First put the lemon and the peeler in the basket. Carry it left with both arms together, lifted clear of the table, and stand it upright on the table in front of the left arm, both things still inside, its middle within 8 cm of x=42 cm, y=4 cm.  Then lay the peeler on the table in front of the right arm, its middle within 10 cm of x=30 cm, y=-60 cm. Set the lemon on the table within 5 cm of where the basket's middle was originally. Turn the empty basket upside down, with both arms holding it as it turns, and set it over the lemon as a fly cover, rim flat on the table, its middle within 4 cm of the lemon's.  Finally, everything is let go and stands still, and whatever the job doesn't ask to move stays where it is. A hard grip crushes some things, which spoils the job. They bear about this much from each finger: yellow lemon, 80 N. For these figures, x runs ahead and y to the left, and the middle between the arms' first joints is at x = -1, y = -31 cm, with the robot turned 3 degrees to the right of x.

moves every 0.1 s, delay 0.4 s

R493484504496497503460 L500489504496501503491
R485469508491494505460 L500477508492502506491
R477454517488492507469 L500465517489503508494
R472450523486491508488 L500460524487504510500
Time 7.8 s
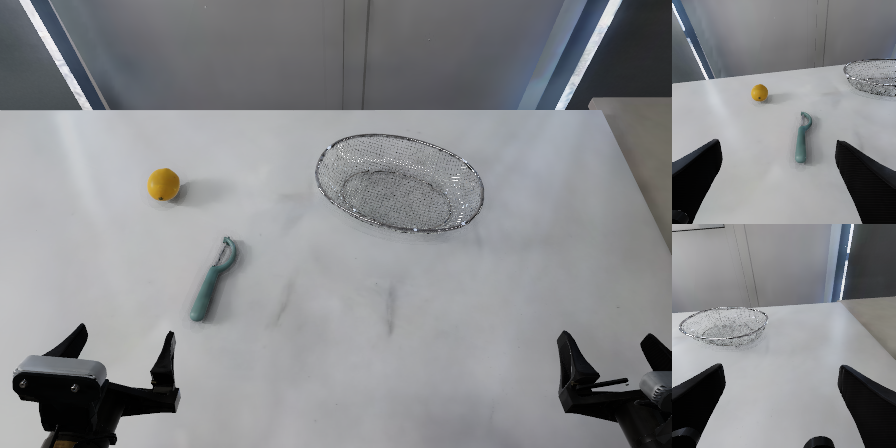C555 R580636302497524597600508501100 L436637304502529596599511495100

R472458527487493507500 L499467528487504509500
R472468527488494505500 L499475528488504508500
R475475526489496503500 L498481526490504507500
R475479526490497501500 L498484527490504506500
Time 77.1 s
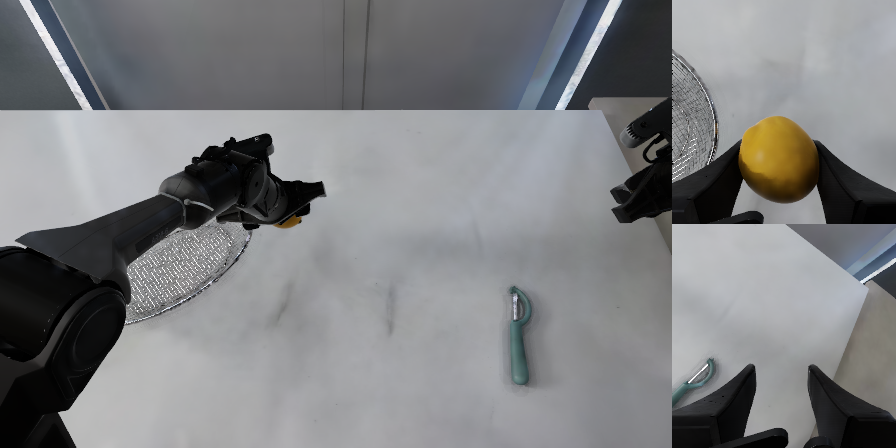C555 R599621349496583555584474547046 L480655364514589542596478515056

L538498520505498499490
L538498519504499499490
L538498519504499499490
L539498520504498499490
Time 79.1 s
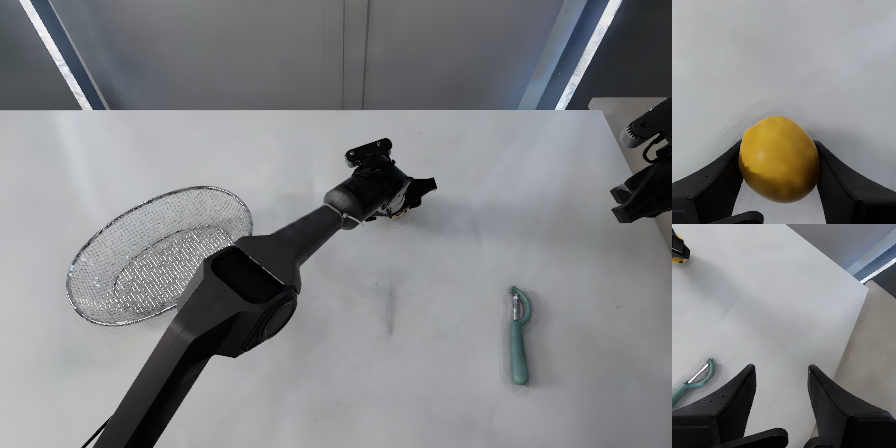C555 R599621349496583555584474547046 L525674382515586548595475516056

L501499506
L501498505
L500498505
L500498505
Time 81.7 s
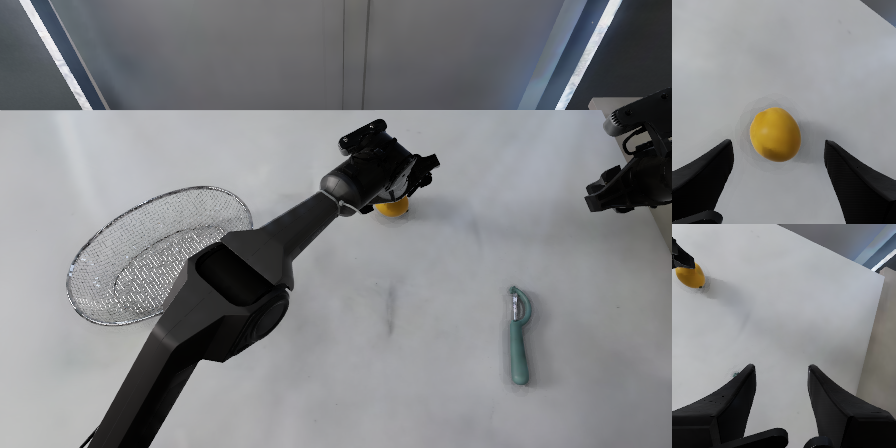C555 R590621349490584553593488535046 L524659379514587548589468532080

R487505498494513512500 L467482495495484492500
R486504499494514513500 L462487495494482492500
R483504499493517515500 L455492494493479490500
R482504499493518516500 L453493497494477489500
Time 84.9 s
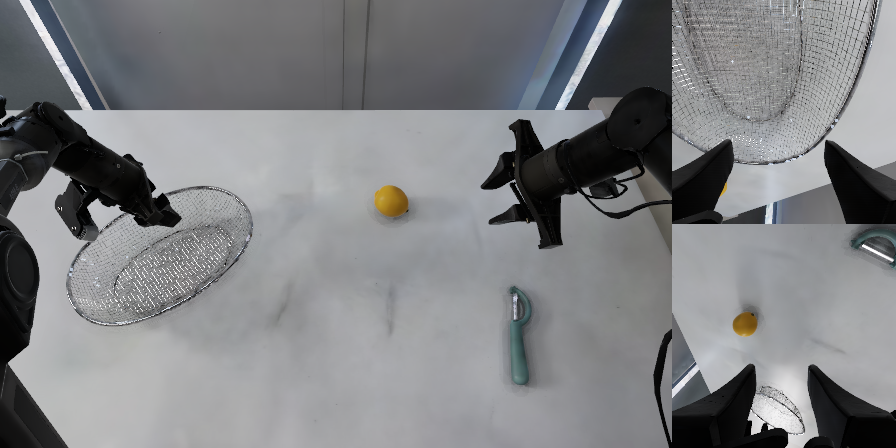C555 R553629349462589525510531405046 L429651364530593522435503576080

R481504496484518508500 L482499495496492495500
R481504497484518508500 L482499495496492496500
R475505496485515507500 L476499495497492496500
R470506495485513506500 L471499494498492496500
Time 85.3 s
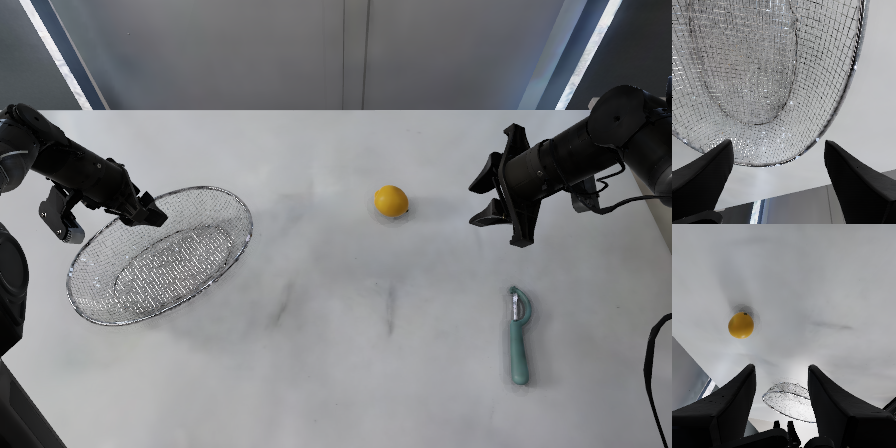C555 R547631349459589520487516402046 L423652363532592522429508570080

R466507495490505504500 L466502494499494498500
R467507495493499502500 L468503494500496499500
R471506496497495501500 L472504494
R476504497498495501500 L477503495501500500500
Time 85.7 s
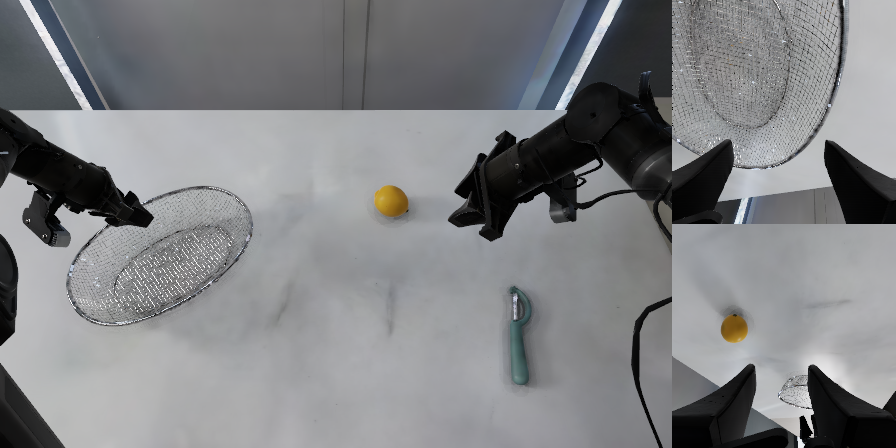C555 R541632349456588516468501405046 L417652362534592522424513563080

R485503497498496501500 L485500496
R488502497498497501500 L489501497
R489502497498497501500 L491502498
R489502496498497500500 L492504498499501499500
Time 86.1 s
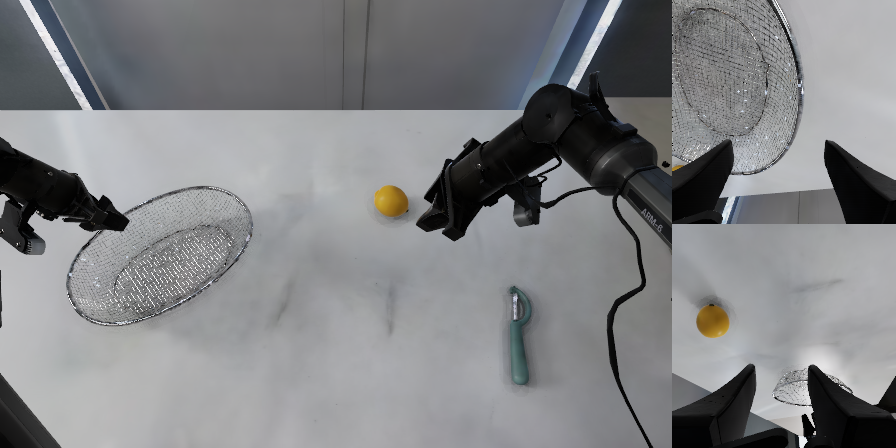C555 R530634349454588510469494405046 L407654361533591524420514559080

R491502496 L494502498
R492502496 L496502499
R492502496498498500500 L498503499498501498500
R492502497 L499505499498501498500
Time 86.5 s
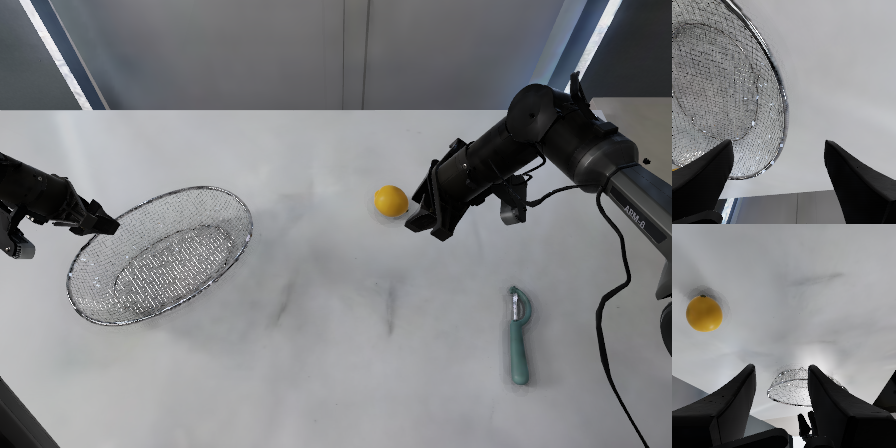C555 R527635349453588508472494404046 L403656361533591524420513559080

R492502497499498500500 L499505498498501498500
R495502497 L500503498
R497502497 L500499498
R498501498 L499498498
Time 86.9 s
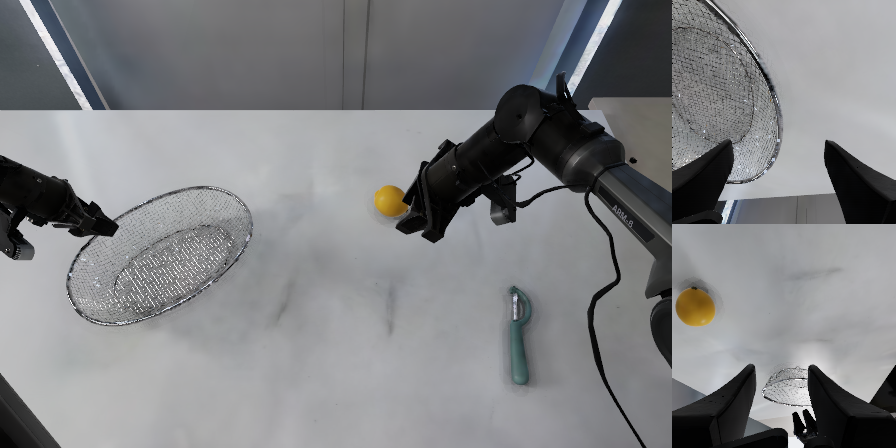C555 R524635349453588507474494404046 L402658361533591523421514559080

R499501498 L499497498
R500501498 L499497498
R500501498 L499497498
R500501498 L499497498
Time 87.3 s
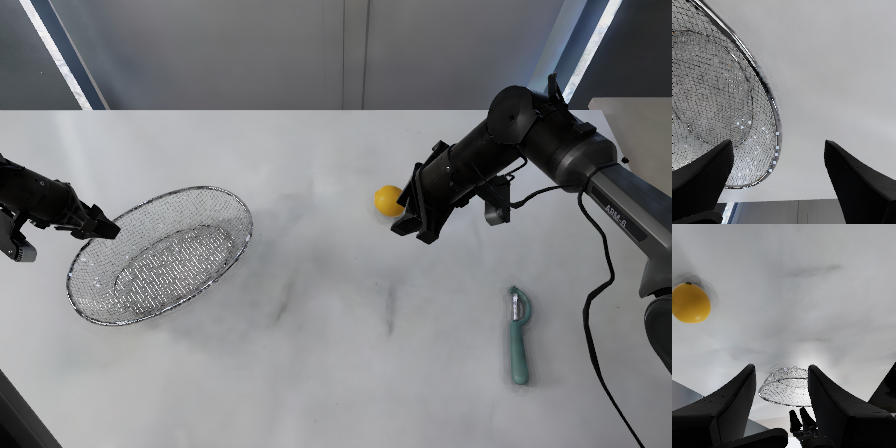C555 R522636348453588506476494403046 L402659361534591522421516559080

R500501498 L499497498
R500501498 L500497499
R500501498 L500498499
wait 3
L504508501498501499476
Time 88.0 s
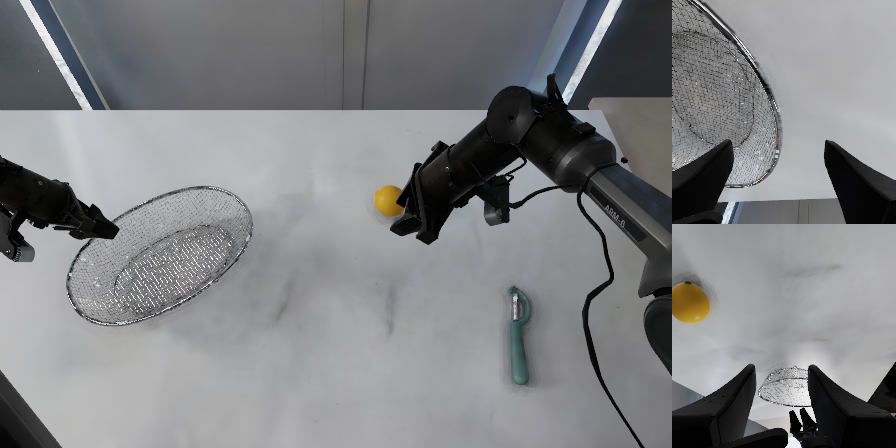C555 R522636348453588506476494403046 L402659361535591521421516560080

L507515503498502498476
L509519504497502498487
L509518504497502498500
L509515505
L507511505499501499500
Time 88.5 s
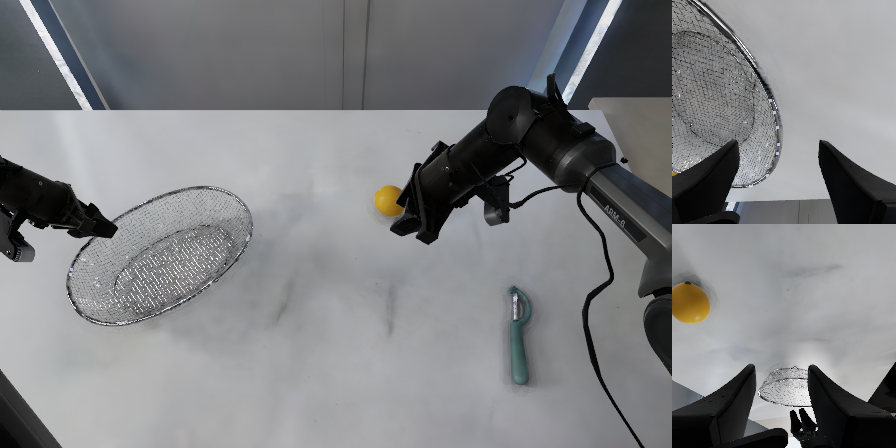C555 R522636348453588506476494403046 L402660361535591521421517560064

L506509505
L505509505500501500500
L505509505
L505509505500501500500
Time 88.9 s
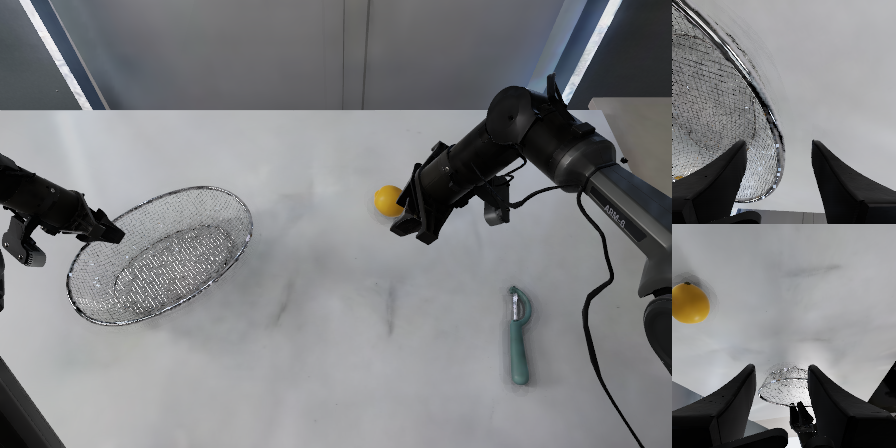C555 R522636348453588506476493403046 L405665361538591517423521560057

L504508505
L503505504
L502503504
L501501504
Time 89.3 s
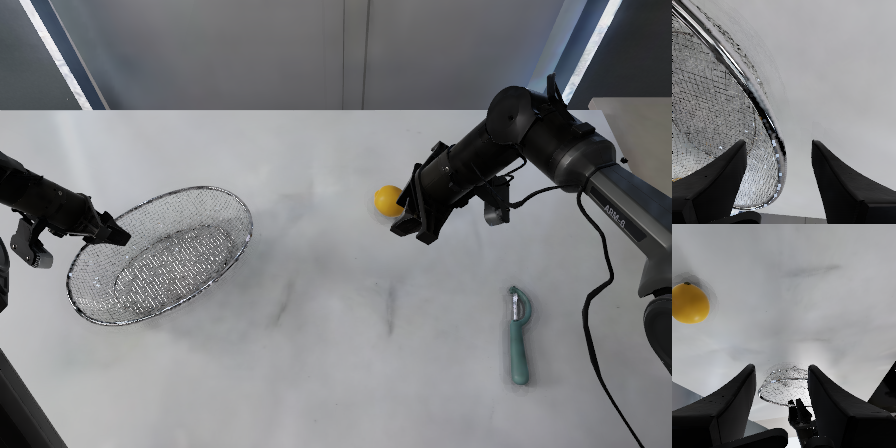C555 R522636348453588506476493403046 L406668361540591515424523560057

L501501504
L501501504
L501501503
L501501503
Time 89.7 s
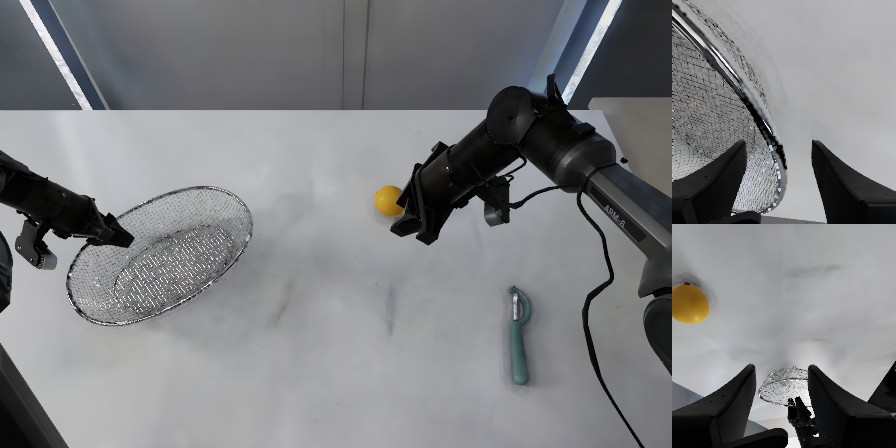C555 R522636348453588505476493403046 L407669362540590515424524561057

L501501503
L501501502
L500501502
L501501502
L501501502
L500501502
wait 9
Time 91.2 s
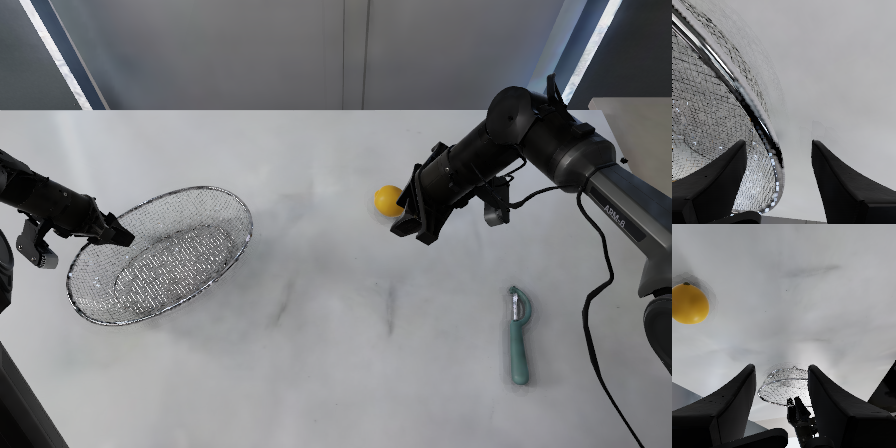C555 R522636348453588505476493403046 L407670362540591515424523561057

L500500500500500500491
L500500500500500500491
L500500500500500500482
L500500500500500500482
L500500500500500500482
L500500500500500500482
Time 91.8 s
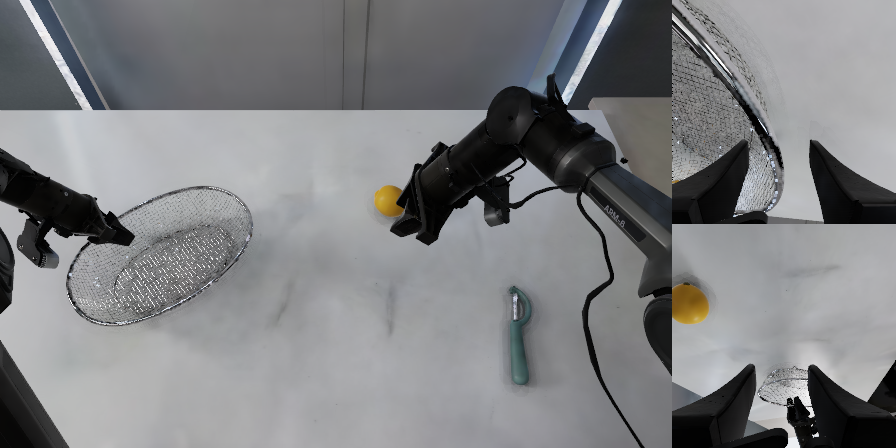C555 R522636348453588505476493403046 L407670362539591515424523561051

L500500500500500500482
L500500500500500500486
L500500499500500500489
L500501499500500500492
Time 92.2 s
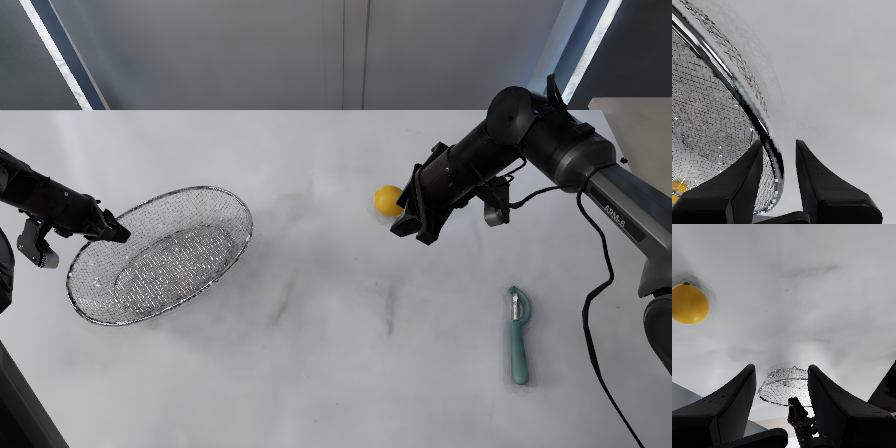C555 R522636348453588505476493403046 L407670362539591515424523561025

L499502499500501501492
L497504500500501502493
L496504500500501502495
L496504500500501502495
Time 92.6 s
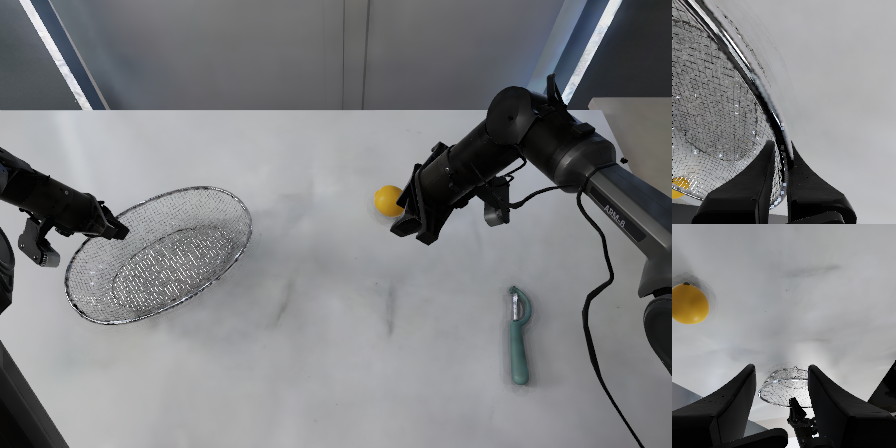C555 R522636348453588505476493403046 L408669362541590515424524560009

L496489500502501503493
L497474499505502505493
L508459498508505506494
L519450495510508508494
L530461491507510506495
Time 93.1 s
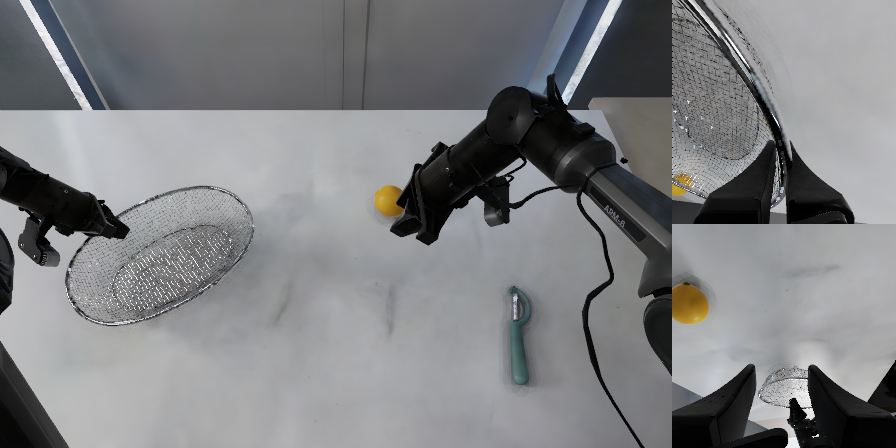C555 R522636348453588505476493403046 L408668362542590515424525560008

L541473489503511502495
L542483489501511500495
L543490488500511499495
L544492488499512499495
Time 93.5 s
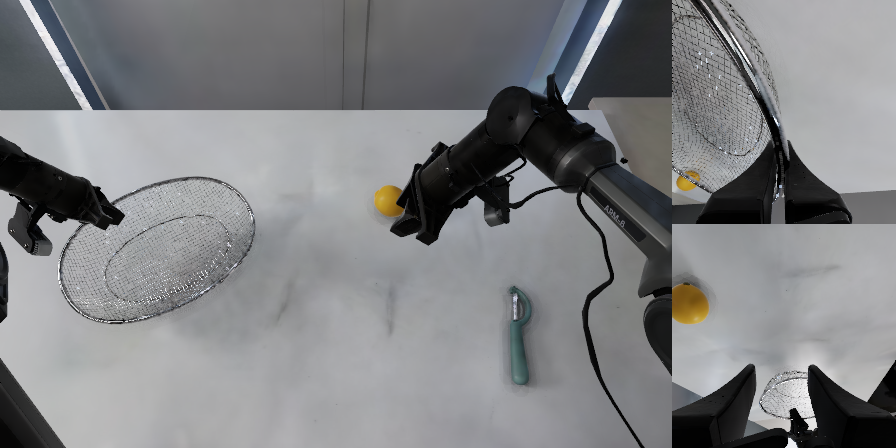C555 R522636348453588505476493403046 L411657363537591521427514566006

L540494489499511498495
L542494490499511498495
L543494488499511498495
L541493489499510498495
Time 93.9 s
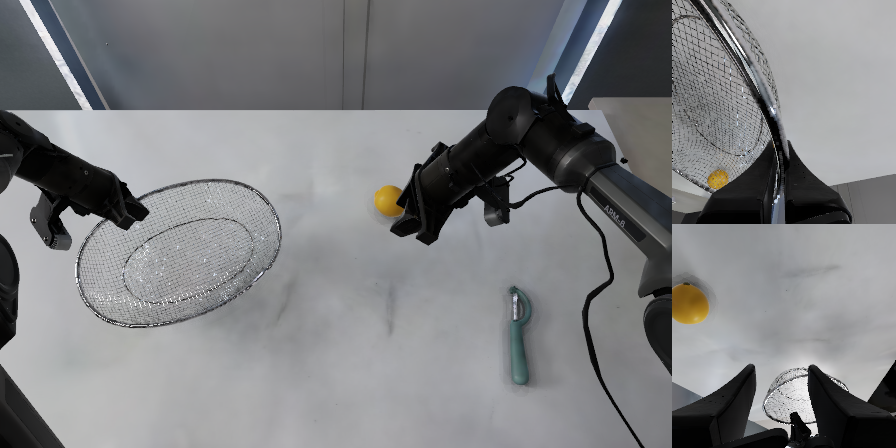C555 R522636348453588505476493403046 L424652360538591518436512576006

L543493489499511498495
L544493489499511498495
L542494488499510498495
L543494487500510498495
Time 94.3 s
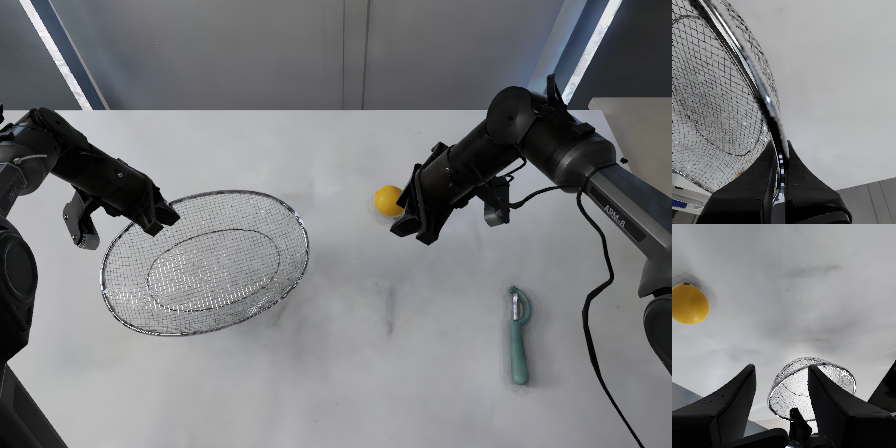C555 R522636348453588505476493403046 L437652358540591512446513583006

L544494487501510498495
L544493489502509498495
L544493490503509499495
L544493490503508499495
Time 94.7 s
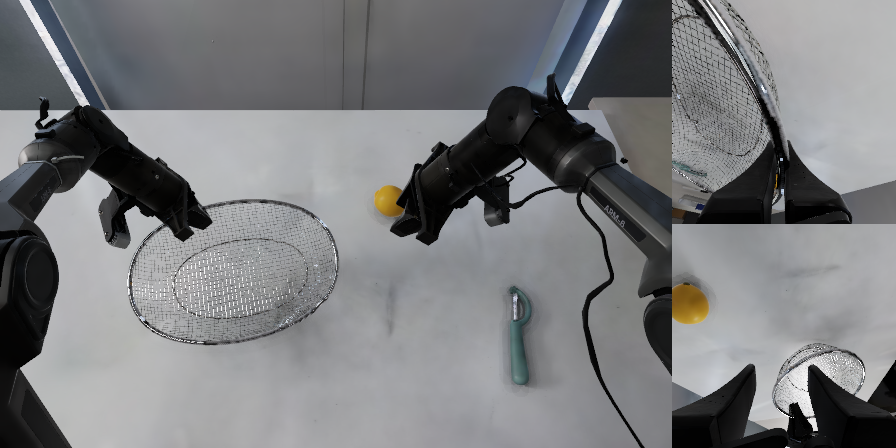C555 R522636348453588505476493403046 L450652355542591507457513589006

L544493490502508499495
L544494490501506499495
L544493490501504499495
L542493492501502499495
